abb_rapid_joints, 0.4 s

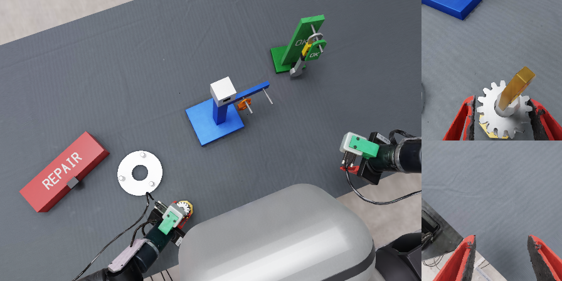R joints 35 75 -13 -15 -66 22, 181 -317 205, 27 26 -93, 69 -73 0, 40. L joints 13 120 -30 86 49 -42, 231 111 76, 38 -67 -64, -87 -49 0, 42. Camera 204 34 919, 21 -9 -97, -39 -92 0
T_ROB_R: MoveAbsJ [34.7,75.1,-13.0,-15.2,-65.6,21.9], vmax, fine, tool0;
T_ROB_R: g_MoveTo 39.6;
T_ROB_L: MoveAbsJ [12.6,120.3,-29.8,86.2,48.8,-41.5], vmax, fine, tool0;
T_ROB_L: g_MoveTo 42.1;

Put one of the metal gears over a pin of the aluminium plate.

T_ROB_R: g_MoveTo 39.7;
T_ROB_L: MoveAbsJ [4.2,118.2,-20.9,78.9,55.7,-43.5], vmax, fine, tool0;
T_ROB_L: g_MoveTo 0.0;
